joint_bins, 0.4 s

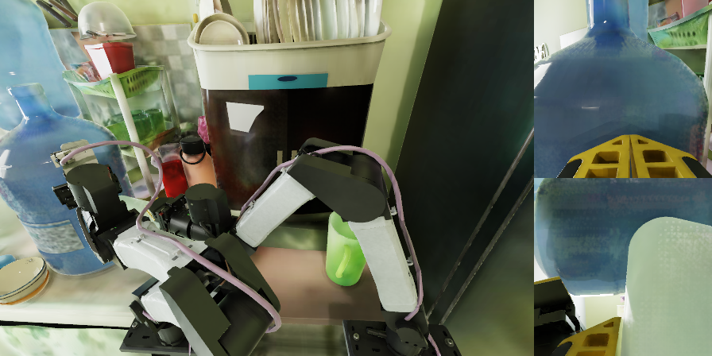R joints 75 115 62 53 7 90, 164 312 211, 37 93 0, 0 0 -100, 9. L joints 58 31 16 29 11 -3, 174 448 319, 67 70 23, 72 -69 1, 0. Camera -259 1 559, 85 8 -52, 7 -100 -3

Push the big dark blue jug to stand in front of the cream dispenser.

127 132 138 121 127 127 0 109 133 146 92 104 134 0
